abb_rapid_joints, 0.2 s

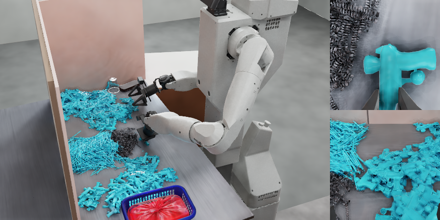R joints 31 -3 -3 126 -3 -26 0, 450 -248 139, 93 -1 -35, -1 -100 2, 89. L joints 54 38 -93 -102 44 45 12, 445 -28 22, 9 -43 -90, -98 -20 0, 17. Camera 868 1508 1298, -27 -78 -56, -94 33 0
T_ROB_R: MoveAbsJ [30.5,-2.9,-3.2,125.9,-3.2,-26.3,-0.1], vmax, fine, tool0;
T_ROB_R: g_MoveTo 89.4;
T_ROB_L: MoveAbsJ [54.0,38.5,-93.4,-102.2,43.5,45.4,12.3], vmax, fine, tool0;
T_ROB_L: g_MoveTo 16.7;

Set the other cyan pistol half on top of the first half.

T_ROB_R: MoveAbsJ [30.4,-3.0,-3.3,126.0,-3.2,-26.6,-0.1], vmax, fine, tool0;
T_ROB_L: MoveAbsJ [54.2,38.3,-93.8,-101.9,43.2,45.3,12.8], vmax, fine, tool0;
T_ROB_L: g_MoveTo 11.5;
